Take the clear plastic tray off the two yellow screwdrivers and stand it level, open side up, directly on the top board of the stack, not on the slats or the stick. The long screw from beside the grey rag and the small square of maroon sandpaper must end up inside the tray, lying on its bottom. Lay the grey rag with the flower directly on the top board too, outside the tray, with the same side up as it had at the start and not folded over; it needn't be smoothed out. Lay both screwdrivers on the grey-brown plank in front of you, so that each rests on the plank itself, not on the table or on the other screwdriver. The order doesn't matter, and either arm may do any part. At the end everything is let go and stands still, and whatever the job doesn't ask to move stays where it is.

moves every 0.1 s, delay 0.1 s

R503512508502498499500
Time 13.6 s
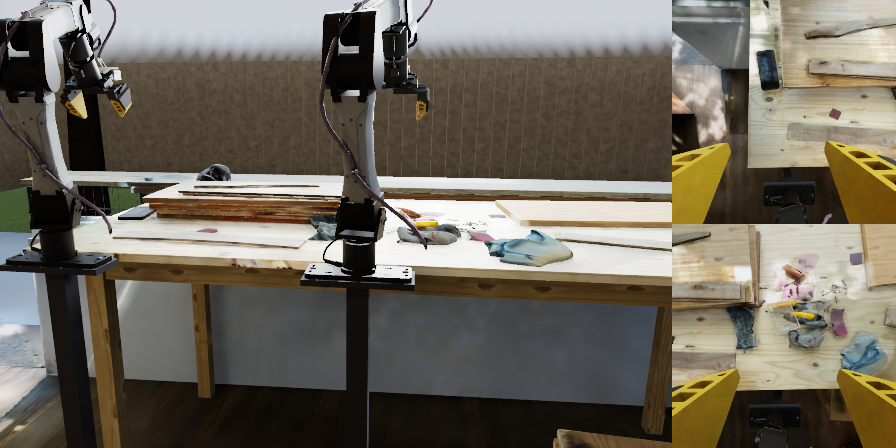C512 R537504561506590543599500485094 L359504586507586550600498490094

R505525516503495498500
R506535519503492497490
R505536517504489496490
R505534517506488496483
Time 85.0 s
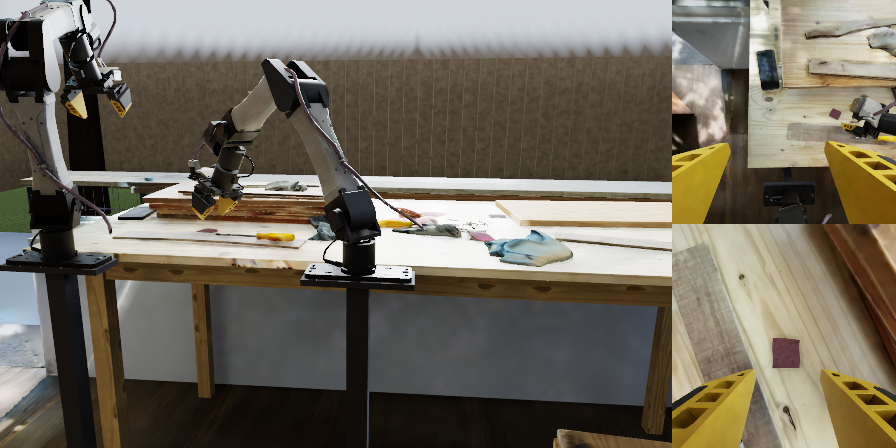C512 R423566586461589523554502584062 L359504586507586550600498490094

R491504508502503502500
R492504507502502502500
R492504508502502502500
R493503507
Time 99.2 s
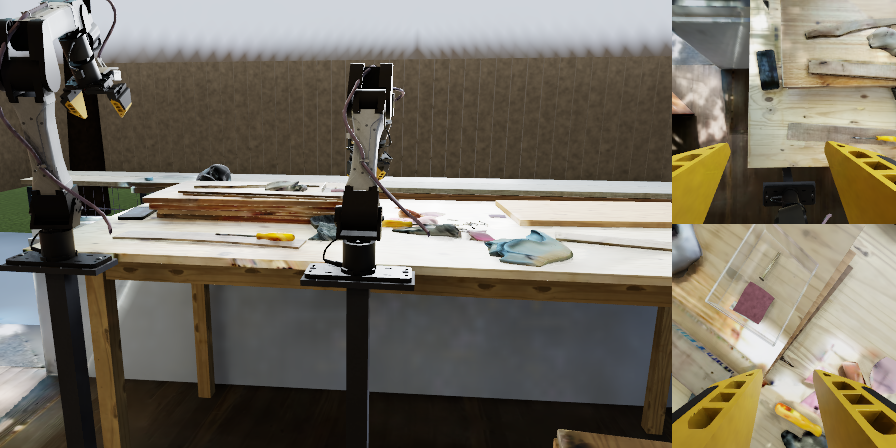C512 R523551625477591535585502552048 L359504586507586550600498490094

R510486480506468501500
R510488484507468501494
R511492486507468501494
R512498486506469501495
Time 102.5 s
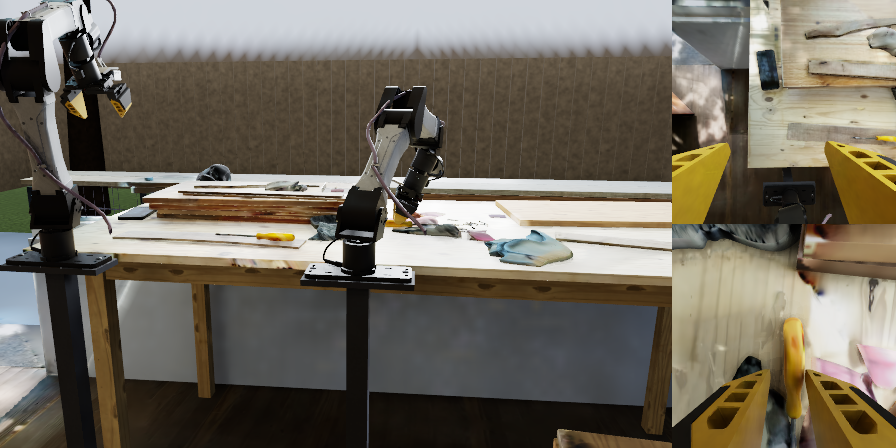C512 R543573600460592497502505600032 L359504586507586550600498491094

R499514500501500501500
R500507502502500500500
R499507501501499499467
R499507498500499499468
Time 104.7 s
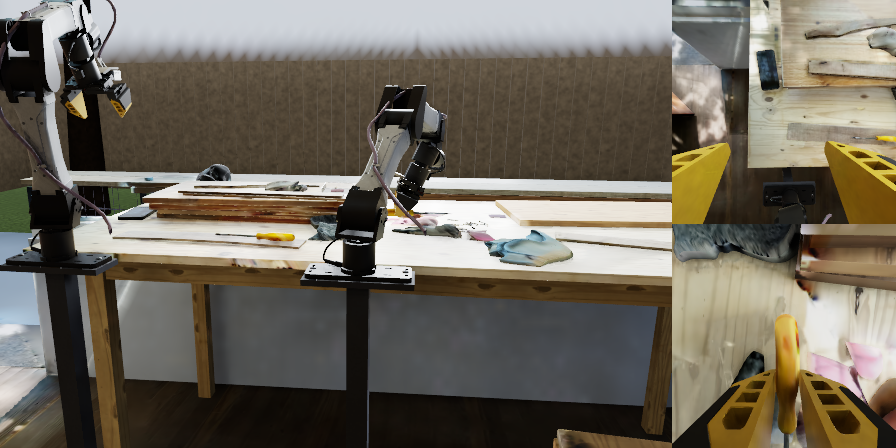C512 R543567600459591497502504600020 L359504586507586550600498491094

R500497501
hold
R499502500
R499502500
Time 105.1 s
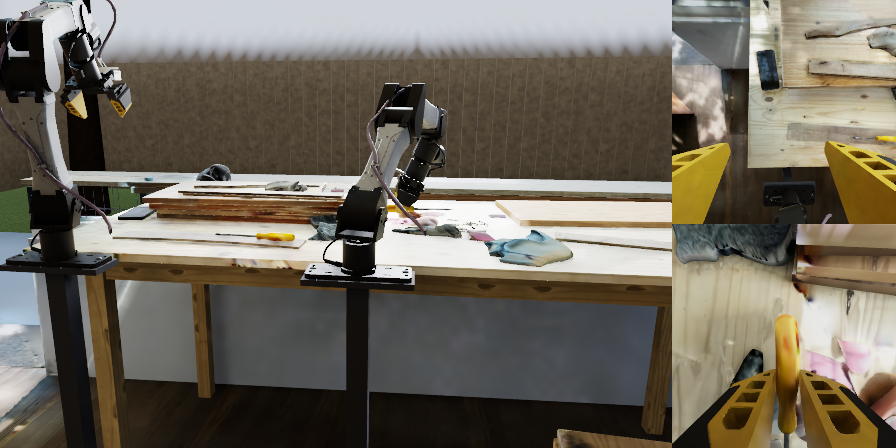C512 R543565601460592499502502600020 L359504586507586550600498491094

R499502500
R499502500
R499502499
R499502499
R499502499
R499502499
R499502499
R499502499
hold
R499502499
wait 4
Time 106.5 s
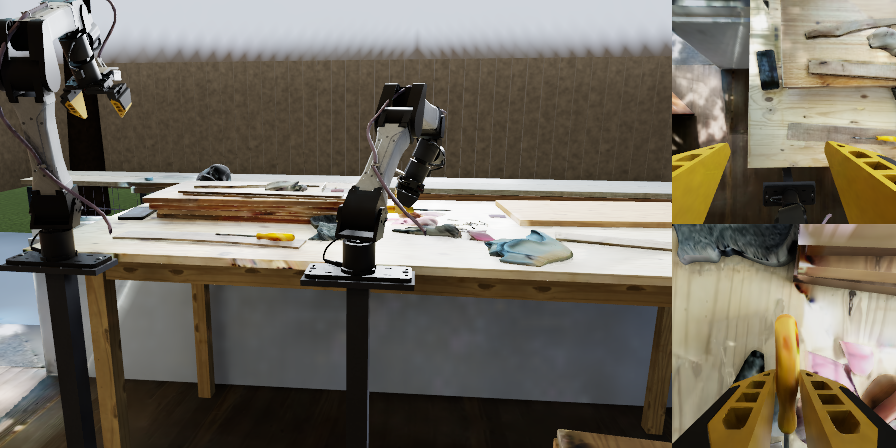C512 R543566601460591498502503600020 L359504586507586550600498491094

hold
R494495489
R488489477
R483481469500501499490
R482475470
R477478473502502499490
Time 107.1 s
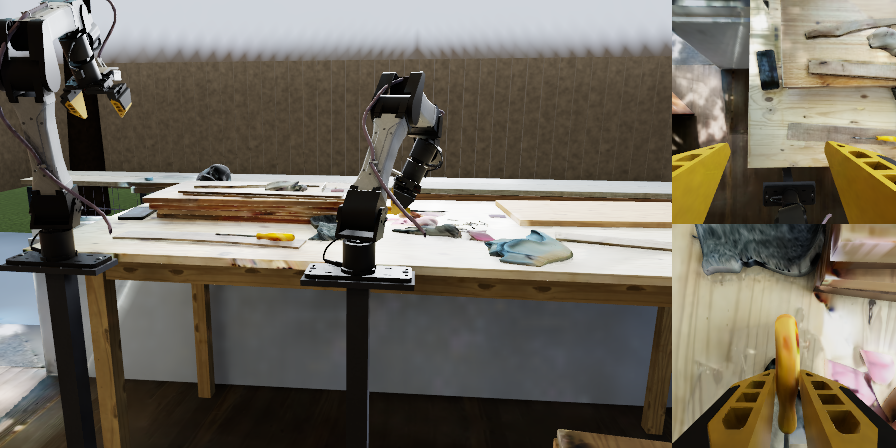C512 R539562591459591498502503600020 L359504586507586550600498491094

R472484475
R465491481499502500490
R461494486498503500490
R458496492499504500490
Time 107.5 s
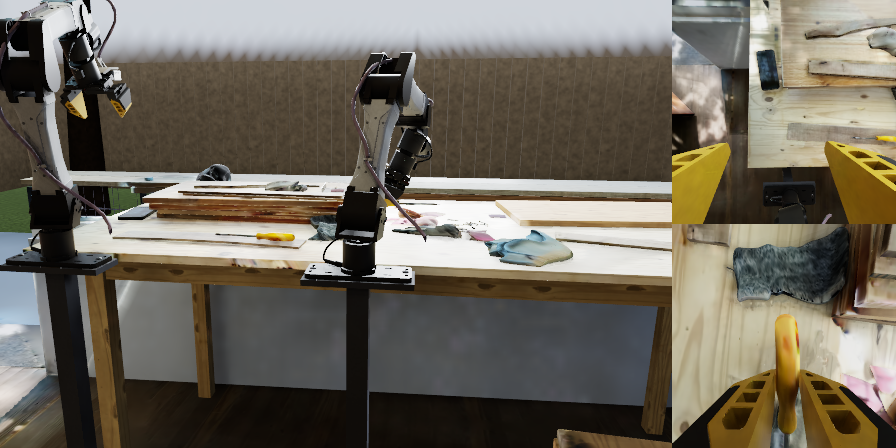C512 R528558584460592499502502600020 L359504586507586550600498491094

R457497495499504501490
R458498497498505501490
R458499498498505501490
R458500498498505501490
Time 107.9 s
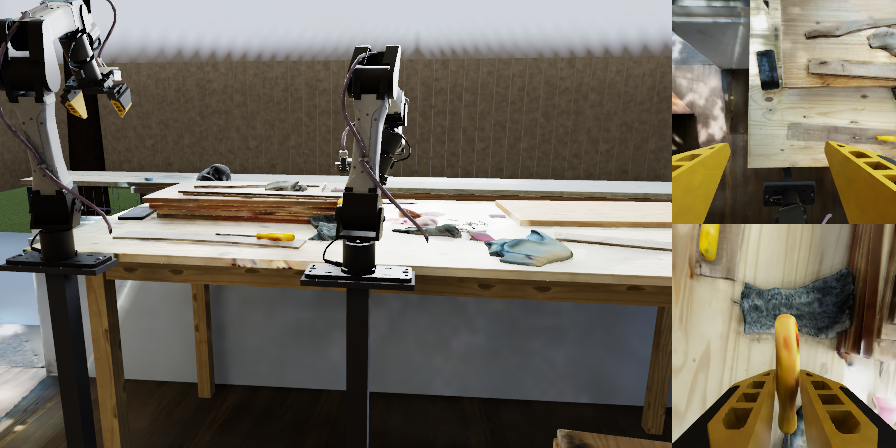C512 R516558583460592500502501600020 L359504586507586550600498491094

R458499497498505500490
R458499497498506500490
R458499497498506500490
R459500497497506500490
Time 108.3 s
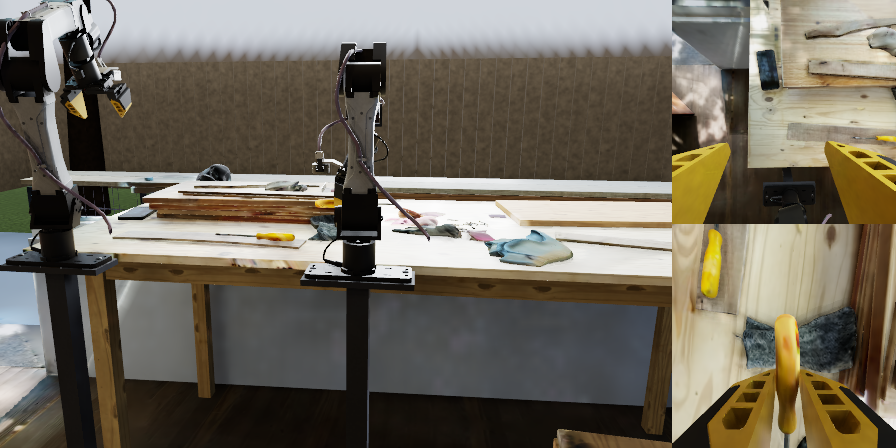C512 R501558582461592501503501600020 L359504586507586550600498491094

R460500497497506500490
R460500498497506500490
R460500497498506500490
R460500498498506500490
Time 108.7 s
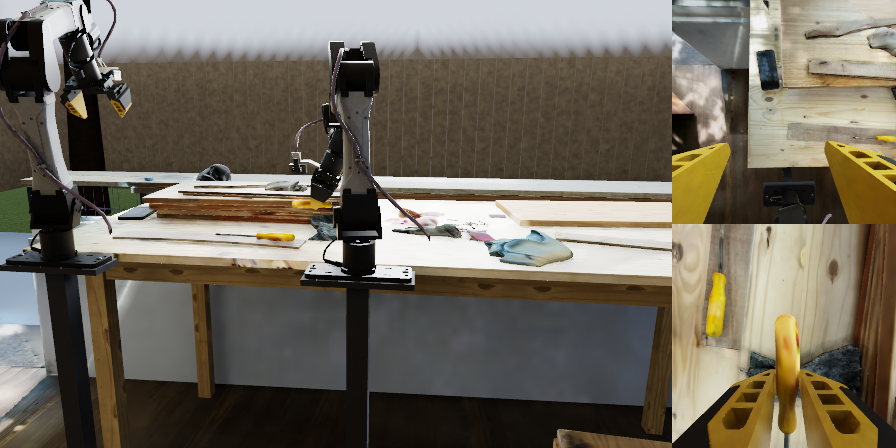C512 R485559581460592501505501600020 L359504586507586550600498491094

R461500497498506499490
R461500498498506499490
R462501499498506498490
R462502500498506498490
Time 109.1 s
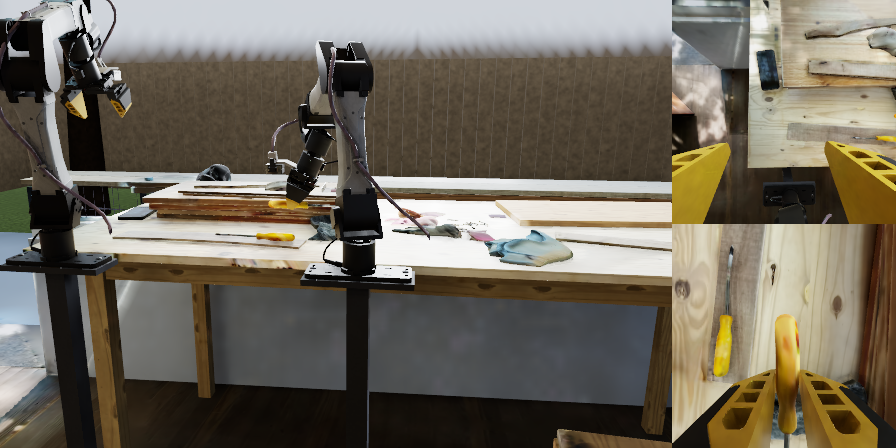C512 R473558580459591501506502600020 L359504586507586550600498491094

R461502503499506498490
R461503506500506498490
R460505507499506497490
R460507506498506497490
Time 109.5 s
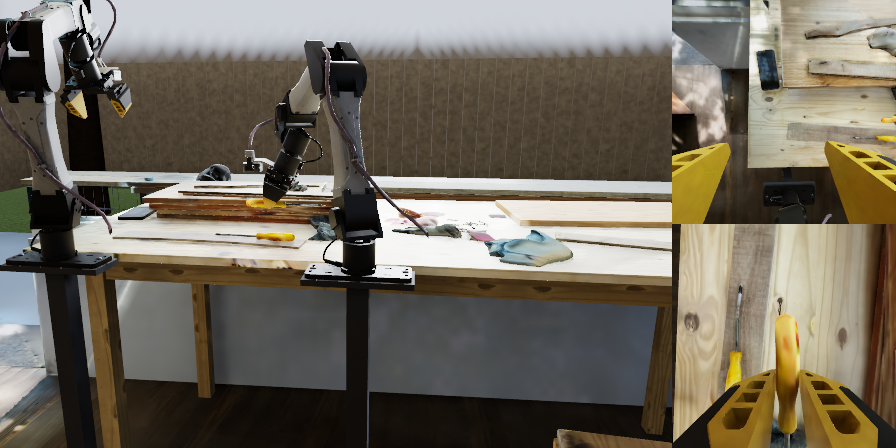C512 R459557578459591501507502600020 L359504586507586550600498491094

R460508506499506497490
R459507507500506497490
R459507507500506497490
R459507508500506497490
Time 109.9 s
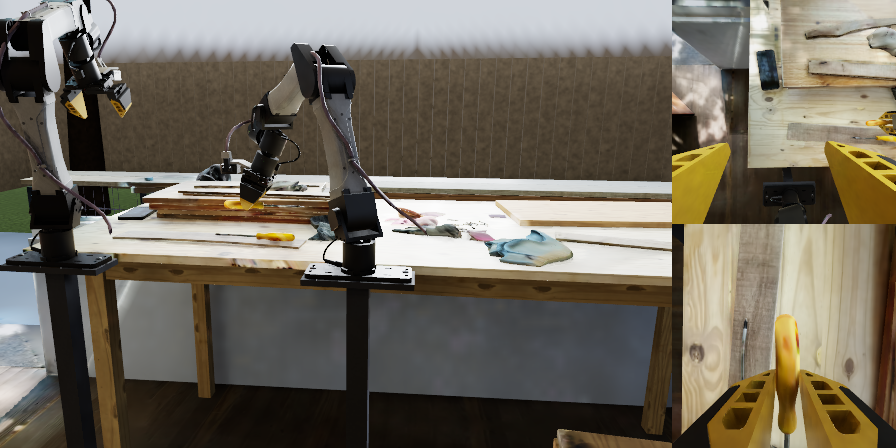C512 R445558577459591501509503600020 L359504586507586550600498491094

R459507508500506497490
R459507507500506497490
R458508506500506497490
R459509505499506497490
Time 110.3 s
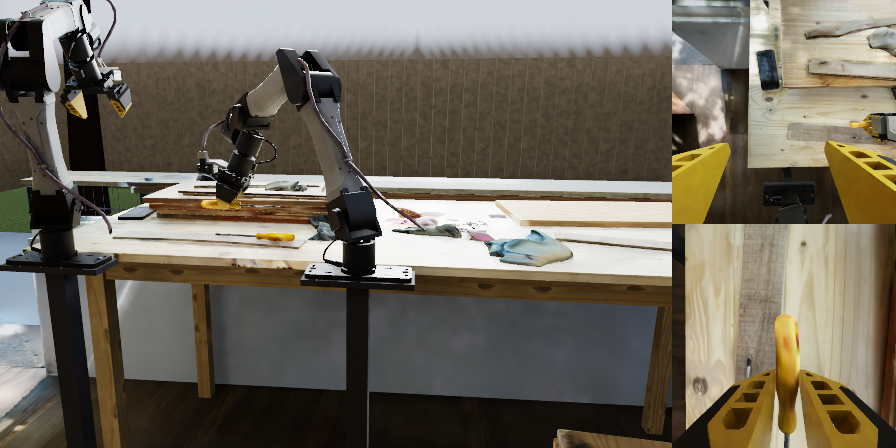C512 R429558577459591503511502599020 L359504586507586550600498491094

R460510505499506497490
R460510505499506497490
R459510504500505497490
R458511503500505497490
